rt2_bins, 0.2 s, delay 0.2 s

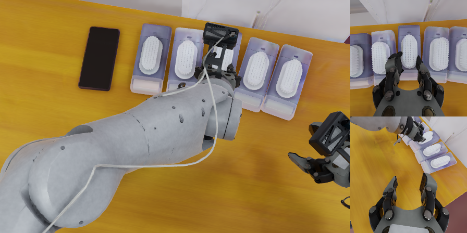R 465 -153 164, 41 70 -58, 86 -50 0, 61. L 645 23 65, 74 -2 -67, -3 -100 0, 33. Camera 228 45 882, 32 6 -95, 20 -98 0

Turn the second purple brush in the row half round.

0 128 128 128 128 128 128 124 128 128 128 128 130 127 137
